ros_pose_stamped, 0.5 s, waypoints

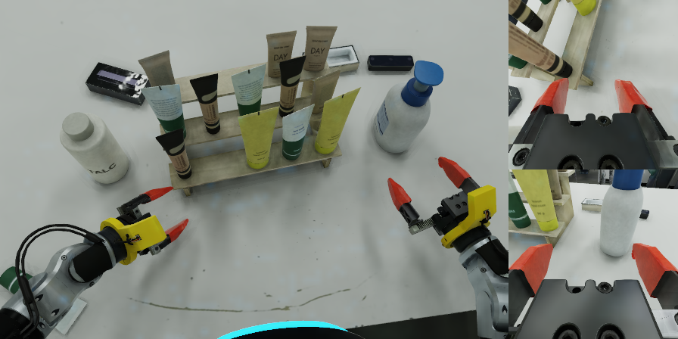R 293 -261 89, 95 27 -18, 27 -96 -1, 87. L 296 119 58, 57 -67 -48, -81 -33 -49, 51. Camera 83 20 639, 41 -5 -91, -12 -99 0
right_pose: {position: {x: 0.2927, y: -0.2610, z: 0.0885}, orientation: {x: -0.760, y: -0.102, z: -0.635, w: 0.091}}
right_gripper: {position: 0.0866}
left_pose: {position: {x: 0.2961, y: 0.1187, z: 0.0585}, orientation: {x: 0.642, y: -0.573, z: 0.504, w: 0.071}}
left_gripper: {position: 0.0510}

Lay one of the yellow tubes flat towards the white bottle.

right_pose: {position: {x: 0.2927, y: -0.2612, z: 0.0883}, orientation: {x: -0.760, y: -0.102, z: -0.635, w: 0.091}}
left_pose: {position: {x: 0.3045, y: 0.0243, z: 0.0858}, orientation: {x: 0.696, y: -0.268, z: 0.653, w: 0.135}}
left_gripper: {position: 0.0515}
